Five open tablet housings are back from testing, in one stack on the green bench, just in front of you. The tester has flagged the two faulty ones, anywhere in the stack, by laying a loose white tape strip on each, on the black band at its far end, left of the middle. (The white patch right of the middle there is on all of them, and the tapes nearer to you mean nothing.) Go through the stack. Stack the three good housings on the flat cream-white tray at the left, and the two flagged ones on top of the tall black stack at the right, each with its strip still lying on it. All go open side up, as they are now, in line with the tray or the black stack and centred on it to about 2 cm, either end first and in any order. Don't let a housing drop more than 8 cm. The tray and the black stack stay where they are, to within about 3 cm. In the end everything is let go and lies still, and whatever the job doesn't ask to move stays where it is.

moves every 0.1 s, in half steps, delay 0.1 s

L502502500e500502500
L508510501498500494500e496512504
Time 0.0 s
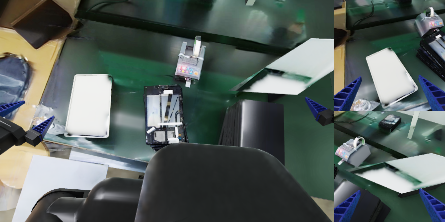C576 R614635295476558578594496532104e620605179 L407638285536559572589500455103e399597172

L520522502493498487500e493524509
L528532504491498483500e489536515
L541540505486500479500e488546521
L555546506484500473500e486554527
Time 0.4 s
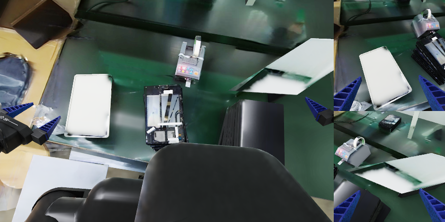C576 R614635295476558578594496532104e620605179 L412645285542559569589486457103e397603175

L565550509482502471500e485560535
L573556508478502472500e485566543
L581556509474504472500e486570553
L591556511470506474500e487570563
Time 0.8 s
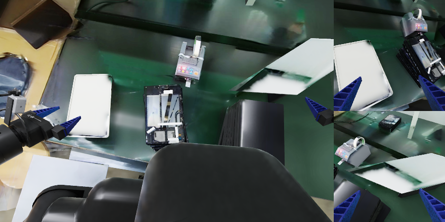C576 R614635295476558578594496532104e620605179 L427656287554560558584461462103e394616183

L595554512468506477500e490570573
L599550510468508481500e494566579
L599548508467508487500e497560585
L597544506467508493500e501554590
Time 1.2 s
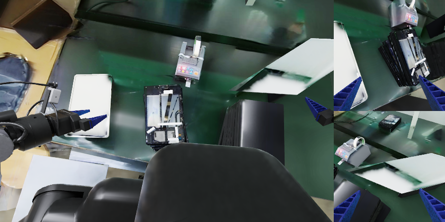C576 R614635295476558578594496532104e620605179 L443666288564564543577444470103e393627196

L593540504468508499500e506546594
L587536503470508504500e508538598
L575532506473506510500e512528597
L563528507477504516500e514520595
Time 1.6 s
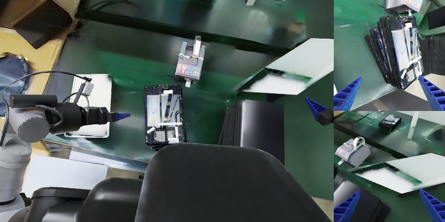C576 R614635295476558578594496532104e620605179 L461675289565572525576438482103e394636215

L553524508482502520500e515512591
L543520511486500521500e517506585
L533514513490498521500e518500579
L523510516494496523500e518496571
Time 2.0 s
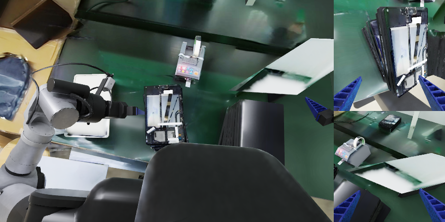C576 R614635295476558578594496532104e620605179 L471680291552584514585449491103e398639234

L515508517496494520500e517492563
L511506515499494518500e514490551
L507504513501496516500e511490541
L505500510501498512500e511492531
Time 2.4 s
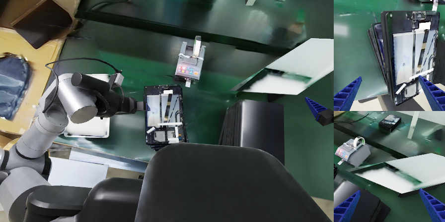C576 R614635295476558578594496532104e620605179 L474682294540590515592460496103e401638244

L503498508500498506500e505496518
L500500504e503498508
hold
hold
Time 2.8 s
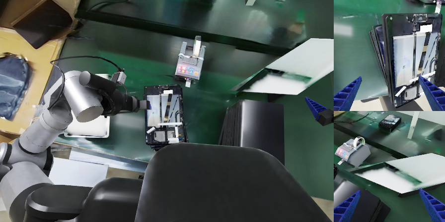C576 R614635295476558578594496532104e620606179 L474682295538591515593462497103e402637247

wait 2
R498502500e500502502
R492506505500498502500e500506506
R483512509500496506500e503514512
R473518514501494508500e505520518
R461524519499492510500e506526524
R452528524499488510500e507530532
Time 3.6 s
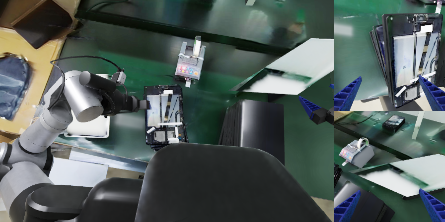C576 R610638297471557577593500536104e621609181 L474682295537591515593463497103e402637247

R440530527499486512500e507534538
R428532528499484512500e505536542
R416534531497480512500e504538550
R404534532497476512500e505538558
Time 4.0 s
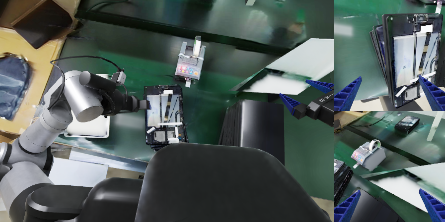C576 R595645303457555572588509547104e622616191 L474682295537591516593463497103e402637247

R396532531497474512500e501536564
R386530525497472510500e500534568
R377528522497470508500e498530574
R371528517496466504500e495526581
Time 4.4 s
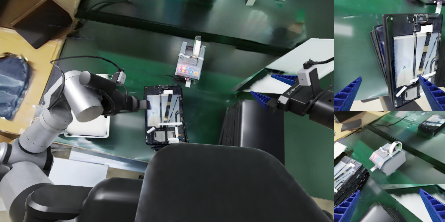C576 R575650308442552562578515561104e622622202 L474682295537591516593463497103e402637247

R368528509496464502500e493520585
R369526499496462498500e489512587
R373526490496462494500e487504587
R378528484497460490500e483498590
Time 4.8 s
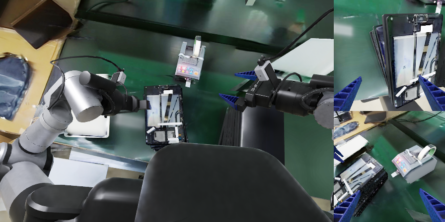C576 R549656309428554544560518578104e621626219 L474682295537591516593463497103e402637247

R388530475497460488500e481490586
R401532470499462484500e479484582
R415536467500464480500e476478580
R431540465500464478500e476470576
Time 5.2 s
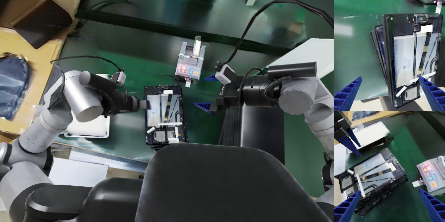C576 R527662304424561523539514591104e617623237 L474682295537591516593463497103e402637247

R447542466500466476500e474466570
R463542469502468474500e473462564
R476542472504472474500e475460558
R490540477506474471500e476458550
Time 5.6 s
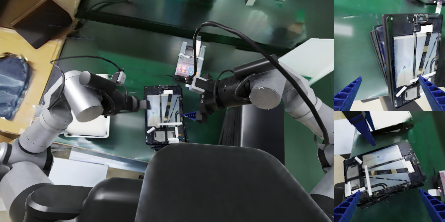C576 R517670298432573506519509598104e612617250 L474682295537591516593463497103e402637247

R501538482504478474500e476460544
R511534489504480474500e477460538
R518530495506484475500e479462532
R520524496506486477500e482466526
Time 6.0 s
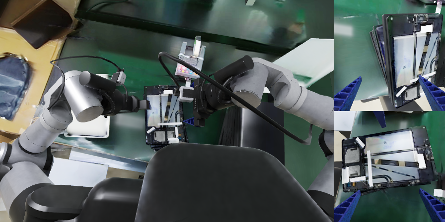C576 R518678294447585500505503600104e607609259 L474682295537591516593463497103e402637247

R520520498505488482500e484472521
R518516501503490486500e487476517
R516512503503494488500e491482511
R508506501502498494500e495490506
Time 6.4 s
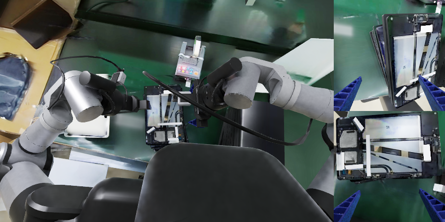C576 R522681294458591499497500600104e604603263 L474682295537591516593463497103e402637247

R502502500e498496502
R500502500
hold
hold
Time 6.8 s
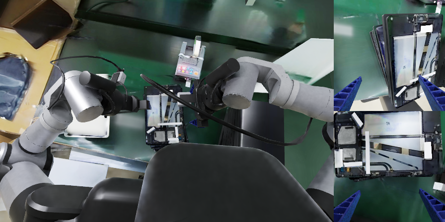C576 R522682294459591499497500600104e603602263 L474682295537591516593463497103e402637247

hold
R500506500 L500506500500500500460
R498512500 L500512498500500500460
R498516500 L502516496500500500460
R498516500500498500500 L502518494500498500460e492492495
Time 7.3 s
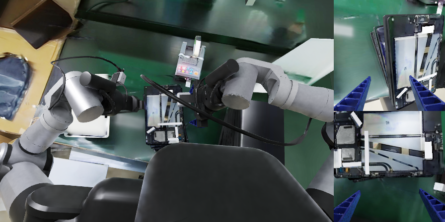C576 R522683294459591499497500600104e603603263 L474683295537591516593463497064e402637247

R498516500 L502518494498498500460e490492495
R498516500 L499518492498500500460
R498516500 L502518494500500500473
R498516500 L502518494500500500490
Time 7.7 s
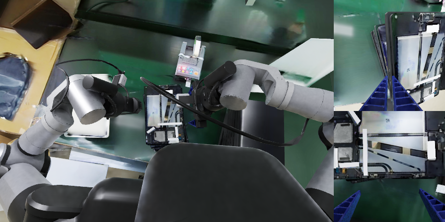C576 R522686295459591499496500600104e603605264 L474686295537592517593463498005e401636246

R498516500500498500500 L503518494
R498516500 L503518494
R498520500 L503522494
R498524498 L504524496
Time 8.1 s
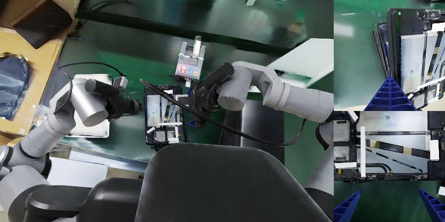C576 R521689295459591498495500600104e602606264 L474690294537592517593463498000e401638244

R498526498 L504524498
R496524498 L506522498
R490516499 L512516497
R486508499 L516510497
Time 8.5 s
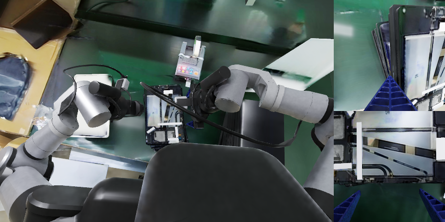C576 R520694294459591498495500600104e600609265 L475694294536592517593463498000e402640243

R480498500500498502500 L522502498500500498500
R476492500 L522496498500500496500
R482494501500500504500 L516496497
R476490500502498506500 L520492496502502494500
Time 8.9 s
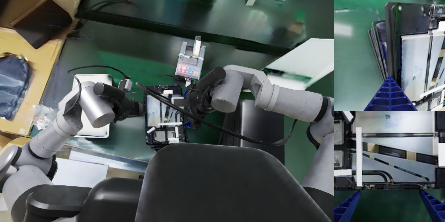C576 R518694294459591498495500600104e599609266 L477695294537592517593463499000e403641244

R468486499503498510500 L526490496501502492500
R464484499503498510500 L530488496501504490500
R466480499501498510500 L530486496501504492500
R466476499501498510500 L530482496501502492500
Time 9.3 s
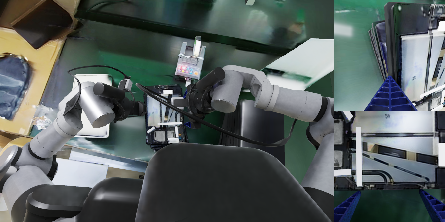C576 R518694295459591498495500600104e599609266 L477695294536592517593463499000e403641244

R468464499501498510500 L528468496501502492500
R468452499503498510500 L528458496501504490500
R468444499503498510500 L528448496501504492500
R468440499503496510500 L526446494501504492500
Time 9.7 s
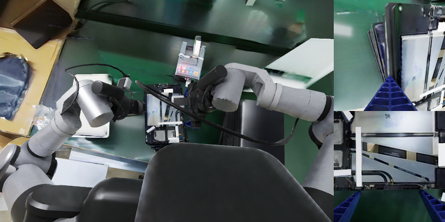C576 R518690295459591498496500600104e599608266 L477690295536592517593463499000e403640245

R468456499503496510500 L526462496501504492500
R466472499501498510500 L526480496501504492500
R468482497501498510500 L526488494499504492500
R468482497501498510500 L526490494501504492500
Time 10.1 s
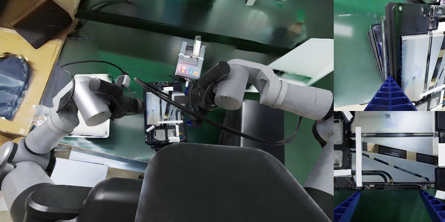C576 R518686295459591498495500600104e600605266 L477686295536591517593463499000e403638247

R468482497501496510500 L526490494501504492500
R468482497501496510500 L526490494501504492500
R468482497503498508500 L526490494501504492500
R468482497503498508500 L526490494501504492500
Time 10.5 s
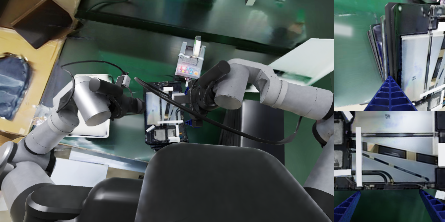C576 R518686295459591498495500600104e600605266 L477686295536592517593463499000e403638247

R468482497503496510500 L526490494499504492500
R468484497501496510500 L528490494499504492500
R468484497501498510500 L526490494501504492500
R466484497501498510500 L526490494501504492500
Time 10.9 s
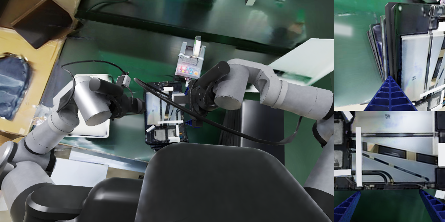C576 R518686295459591498495499600104e600605266 L477686295536592517593463499000e402638247

R466484497501498510500 L526490494501504492500
R466484497501498510500 L526490494501504492500
R466484497501498510500 L526490494501504492500
R440466501501498516500 L498472500501504492500
R412448505502500520500 L470454506499506492500
R414448509502500520500 L473460510501504492500
R428460506501500518500 L488476505502502494500
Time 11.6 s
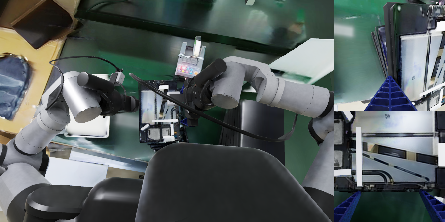C576 R512682295456590499496500600104e598605267 L472682296537591516593463497000e399635246

R438466503501498518500 L496482500499504492500
R438466503503498518500 L496480502499504492500
R436466503503500516500 L494482502499504492500
R436466503501500516500 L494482500502504494500e483480493
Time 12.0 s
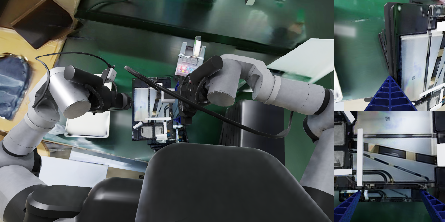C576 R506679296452588499498500600104e595605269 L466679297537591516593463496000e396631245

R444468503501498516500 L502484500502502494500e488482495
R446470502503498516500 L504486500499504492500
R442472503503498516500 L500488500499504492500
R436470505503498516500 L494488502499502492500
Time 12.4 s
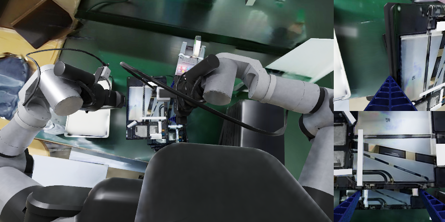C576 R502678297449586499498500600104e593606270 L461677298537592516593464495000e394628244

R436470505501500516500 L494488502501504492500
R440470503501500516500 L498490502501504492500
R442474503503500518500 L498492500499502492500
R440476503503500518500 L496496500499504492500
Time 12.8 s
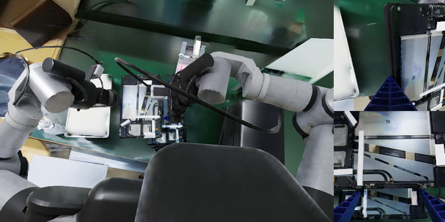C576 R496677298446584499499500600104e590607271 L455677299537592516593464495000e392626241

R438480503501500518500 L496498500499504492500
R440480503501498516500 L498496500499502492500
R442482503503498516500 L498498500499502490500
R440484503503500516500 L498502502499504490500
